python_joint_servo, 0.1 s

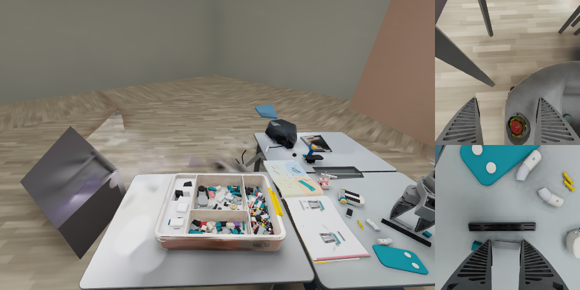R joints 61 -65 -153 -48 -25 50 25, 472 -663 19, 14 -15 -98, 73 68 0, 59. L joints 100 3 -5 -137 -2 66 -5, 204 265 -206, 35 0 -94, 0 -100 0, 119. Base. Camera 42 24 590, 86 1 -50, 2 -100 0
right.servo_j([1.066, -1.128, -2.668, -0.845, -0.430, 0.878, 0.438])
right.gripper.move(0.059)
left.servo_j([1.749, 0.047, -0.096, -2.385, -0.029, 1.155, -0.082])
left.gripper.move(0.119)
base.move(0.000, 0.000, 0.000)

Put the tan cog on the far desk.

right.servo_j([1.080, -1.131, -2.668, -0.854, -0.430, 0.876, 0.452])
right.gripper.move(0.061)
